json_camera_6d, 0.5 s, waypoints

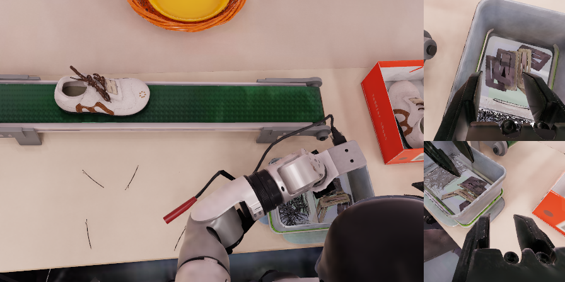R 375 94 832, -67 -29 68, 67 -63 39, 26. L 222 72 866, 46 16 87, 35 88 -34, 41. Camera 852, 12 -40 -91
{"right": {"position": [0.375, 0.094, 0.832], "rotation": [-0.318, -0.716, -0.622, 0.669, -0.634, 0.388], "gripper": 0.026}, "left": {"position": [0.222, 0.072, 0.866], "rotation": [0.818, -0.457, -0.349, 0.345, 0.876, -0.338], "gripper": 0.041}}

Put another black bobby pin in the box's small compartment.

{"right": {"position": [0.375, 0.094, 0.832], "rotation": [-0.319, -0.716, -0.621, 0.669, -0.634, 0.388], "gripper": 0.026}, "left": {"position": [0.097, 0.047, 0.796], "rotation": [0.734, -0.628, -0.259, 0.548, 0.772, -0.322], "gripper": 0.042}}
